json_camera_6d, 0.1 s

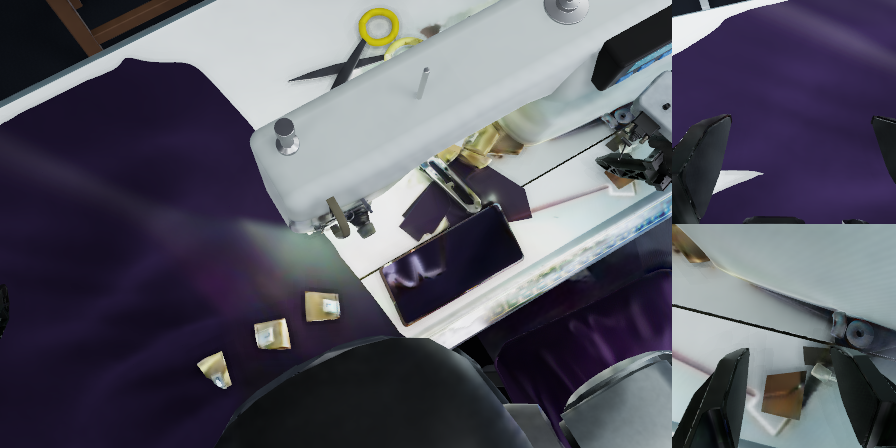R 325 -89 728, -41 -19 89, 71 -68 19, 47. L -368 75 616, -10 -61 79, 99 -16 0, 82. Camera 723, 0 -24 -97
{"right": {"position": [0.325, -0.089, 0.728], "rotation": [-0.565, -0.711, -0.417, 0.713, -0.676, 0.186], "gripper": 0.047}, "left": {"position": [-0.368, 0.075, 0.616], "rotation": [-0.124, -0.776, -0.619, 0.988, -0.157, -0.001], "gripper": 0.082}}

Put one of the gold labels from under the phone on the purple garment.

{"right": {"position": [0.336, -0.098, 0.727], "rotation": [-0.514, -0.746, -0.424, 0.766, -0.622, 0.164], "gripper": 0.046}, "left": {"position": [-0.368, 0.075, 0.616], "rotation": [-0.124, -0.775, -0.619, 0.988, -0.157, -0.001], "gripper": 0.082}}
